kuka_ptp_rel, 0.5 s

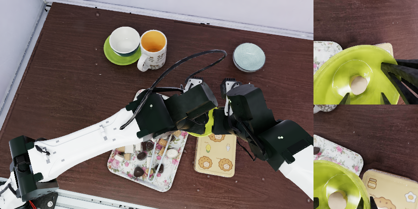R joints 39 97 77 -40 0 27, 337 -138 133, 39 30 -87, 23 -95 -23, 7. L joints -57 132 128 -54 3 -52, 313 -85 147, 26 -47 -84, -16 -88 44, 38. Camera 147 2 753, 29 6 -95, 18 -98 0

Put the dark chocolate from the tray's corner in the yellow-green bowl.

R: PTP_REL {A1 0.11, A2 0.00, A3 -0.01, A4 0.01, A5 0.05, A6 0.09}
R: GRIP(0.0)
L: PTP_REL {A1 2.34, A2 -9.02, A3 -4.28, A4 -7.47, A5 -3.09, A6 0.71}
L: GRIP(38.9)
